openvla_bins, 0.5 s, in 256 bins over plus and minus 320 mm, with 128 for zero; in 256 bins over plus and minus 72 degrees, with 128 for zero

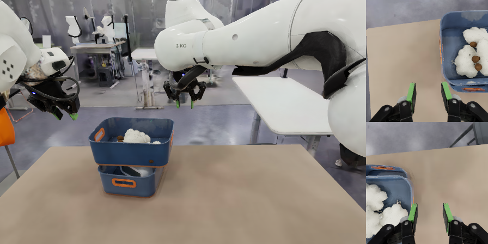R 8 -60 782, 2 71 70, 100 3 -6, 40. L -360 -19 690, 4 57 82, 100 3 -7, 41. Camera 554, 0 -91 -42

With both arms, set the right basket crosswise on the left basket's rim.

done
